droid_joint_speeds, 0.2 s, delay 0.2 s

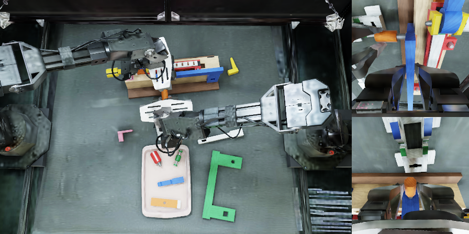R joints 0 30 0 -37 62 -77, 116 6 60, 54 6 -84, -11 99 0, 19. L joints 22 24 -5 -4 57 -164, 179 -17 111, 3 -25 -97, 99 12 0, 12. Camera -180 -17 993, 25 -1 -97, 1 -100 1

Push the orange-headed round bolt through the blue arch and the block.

[-0.03, 0.02, -0.03, 0.00, 0.03, 0.02, 1.00, 0.00, 0.00, 0.00, 0.00, 0.00, 0.00, 1.00]
